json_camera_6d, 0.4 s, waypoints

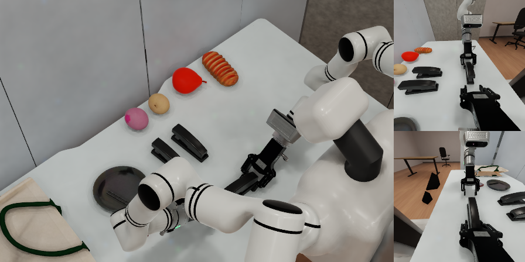R 142 137 1631, -57 79 23, -66 -61 43, 42. L 38 195 1560, 58 -4 81, 66 61 -44, 47. Camera 1426, 0 -58 -82
{"right": {"position": [0.142, 0.137, 1.631], "rotation": [-0.480, -0.093, -0.872, -0.664, -0.611, 0.430], "gripper": 0.042}, "left": {"position": [0.038, 0.195, 1.560], "rotation": [0.484, -0.789, -0.379, 0.657, 0.614, -0.438], "gripper": 0.047}}

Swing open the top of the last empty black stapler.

{"right": {"position": [0.141, 0.137, 1.629], "rotation": [-0.493, -0.079, -0.866, -0.663, -0.610, 0.433], "gripper": 0.045}, "left": {"position": [0.042, 0.194, 1.564], "rotation": [0.488, -0.788, -0.375, 0.657, 0.614, -0.437], "gripper": 0.048}}
